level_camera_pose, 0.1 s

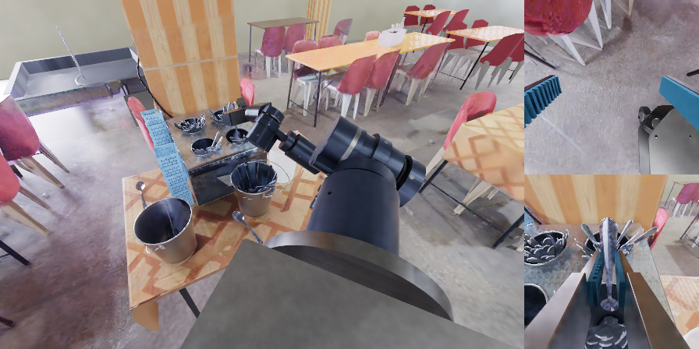R -109 423 822, -46 39 80, 87 0 49, 12. L -412 730 -352, -48 85 22, 41 0 91, 92. Base. Head -67 42. Camera 765, 0 67 74, 100 1 0
R473606456454539580587500549012 L397682162452585522541500591092 B500500500 E500500

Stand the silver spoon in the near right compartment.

R473608456455540580587500549005 E501500
